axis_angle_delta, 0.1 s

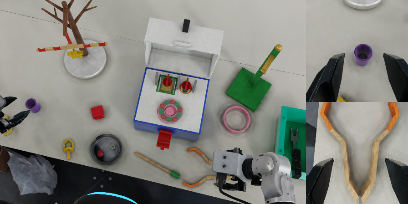R 217 -199 28, -3 52 -85, 100 3 -1, 63. L 282 336 71, 70 -42 -58, -51 -86 1, 49. Camera 74 -52 946, 30 6 -95, 18 -98 0

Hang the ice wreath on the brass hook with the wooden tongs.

right position: 0.0 0.3 -0.6; rotation: -0.59 -0.18 0.79 0.5; gripper: 6.3
left position: 0.0 0.0 0.0; rotation: -0.80 -0.26 -0.53 0.1; gripper: 4.9
